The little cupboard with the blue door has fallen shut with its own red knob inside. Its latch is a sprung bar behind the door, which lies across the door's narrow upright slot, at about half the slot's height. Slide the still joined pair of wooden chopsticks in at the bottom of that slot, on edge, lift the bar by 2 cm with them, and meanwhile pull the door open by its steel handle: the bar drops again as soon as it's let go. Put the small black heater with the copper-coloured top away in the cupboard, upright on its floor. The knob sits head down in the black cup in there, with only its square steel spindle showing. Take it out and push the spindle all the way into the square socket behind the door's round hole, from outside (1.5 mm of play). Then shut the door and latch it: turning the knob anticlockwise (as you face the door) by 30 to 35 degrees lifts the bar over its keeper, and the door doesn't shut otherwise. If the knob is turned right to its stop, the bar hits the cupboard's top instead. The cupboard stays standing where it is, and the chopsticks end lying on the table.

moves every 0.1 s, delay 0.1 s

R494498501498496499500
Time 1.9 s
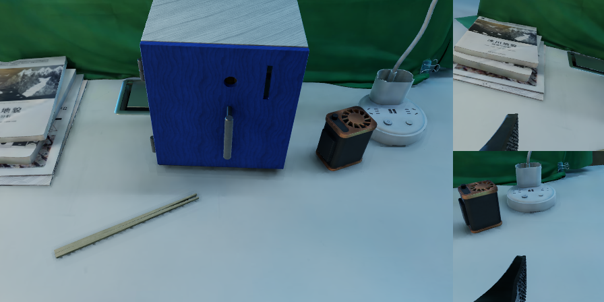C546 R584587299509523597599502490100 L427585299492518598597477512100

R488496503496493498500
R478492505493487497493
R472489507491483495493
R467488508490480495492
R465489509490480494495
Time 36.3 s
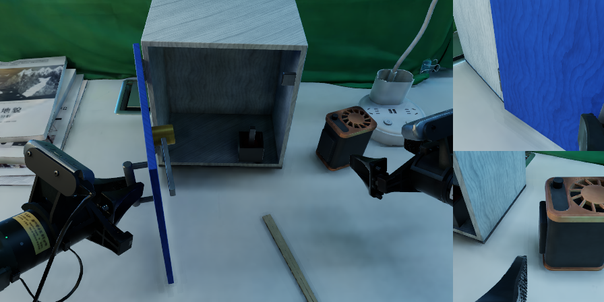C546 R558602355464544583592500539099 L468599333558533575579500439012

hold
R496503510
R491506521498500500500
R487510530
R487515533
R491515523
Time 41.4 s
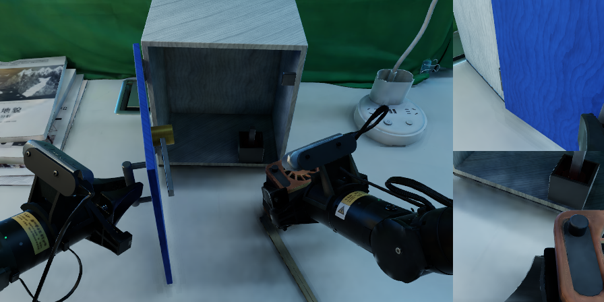C546 R521609344463554576590499544077 L468599333558533575579500439012

R457465513509503508490
R459466516509503507490
R464468518509503507490
R470469519509504507490
R476468518509504507490
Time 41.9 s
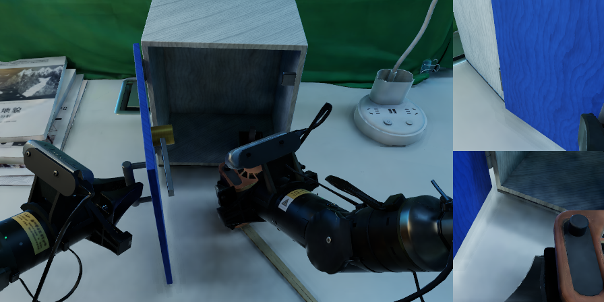C546 R504609345462553575589499545077 L468599333558533575579500439012

R480468517509504507490
R485469517509504507490
R488469517508504507490
R491469516508504506490
R492469516508504506490
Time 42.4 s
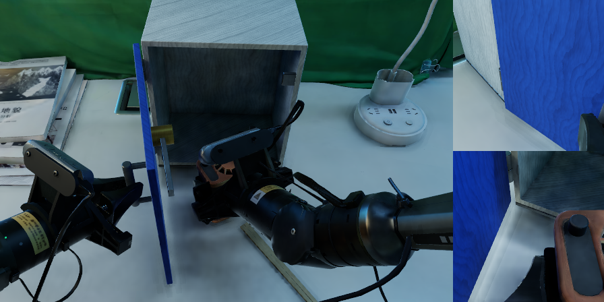C546 R497610347462552576589499545077 L468599333558533575579500439012

R492469515508504506490
R491470515508504506490
R493470514508504506490
R496470513508503506490
R499470512507503506490
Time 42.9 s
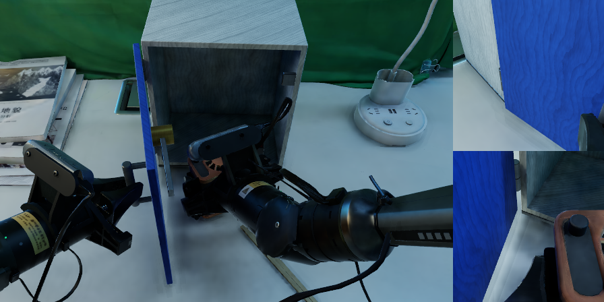C546 R493610349462552577589499545077 L468599333558533575579500439012

R500470511507504506490
R500470511507504506490
R500470511507503506490
R500472510507503505490
R501475509506503505490
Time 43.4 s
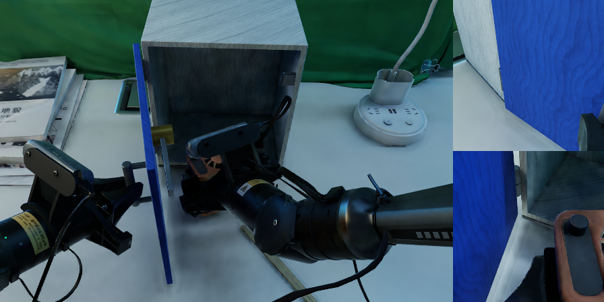C546 R493608350462550578590499544077 L468599333558533575579500439012

R501481507505502504490
R501489504503501502490
R501496501
hold
hold
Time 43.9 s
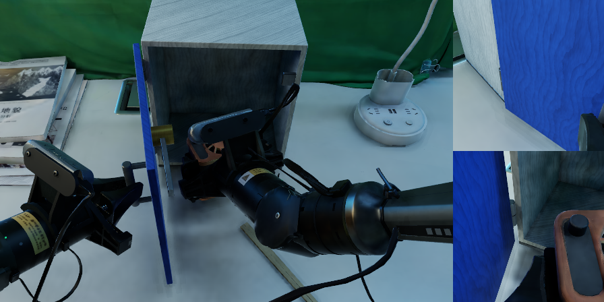C546 R493603352462545581591501542077 L468599333558533575579500439012

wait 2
R498502509
R497501519500501500490
R494502530
R493506536499502499490
R492510538498502498490
R492511537497502498490
